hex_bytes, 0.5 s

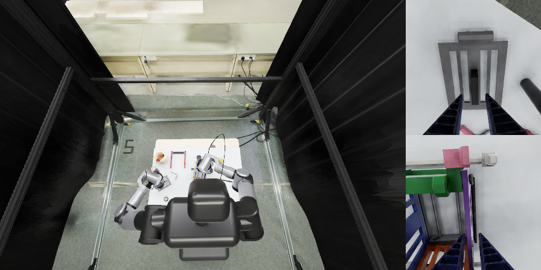R 29 1376 278, 1 100 1, 98 0 -19, 20. L -331 1396 204, 0 100 -1, -51 1 86, 32. Camera 1440, 1 91 42, 100 -1 0

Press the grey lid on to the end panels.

800800800800800800CEA7FE7FE874800800800B16
